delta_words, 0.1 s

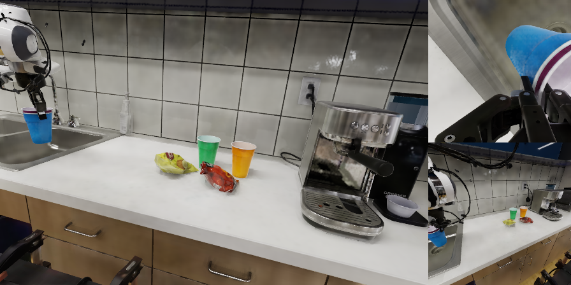R -617 183 763, -10 95 30, -72 -28 64, 10. Camera 329, 3 28 96, 100 -10 0

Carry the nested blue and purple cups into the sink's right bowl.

R left 34 down 28 away 24 tipnear 1 cw 1 tipright 1 open 1
